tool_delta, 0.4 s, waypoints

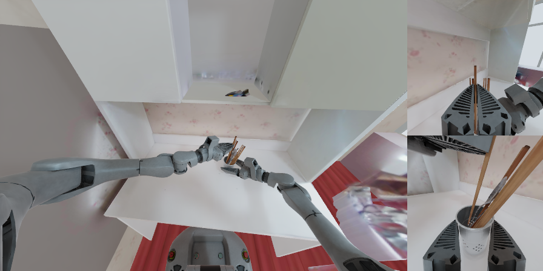R 157 643 491, -68 37 63, 68 0 73, 100. L 163 477 498, 80 24 55, 57 -1 -82, 6. Base. Camera 699, -1 62 78, 100 1 0

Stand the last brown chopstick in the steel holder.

R500500500500500500496 L487499503500500500495
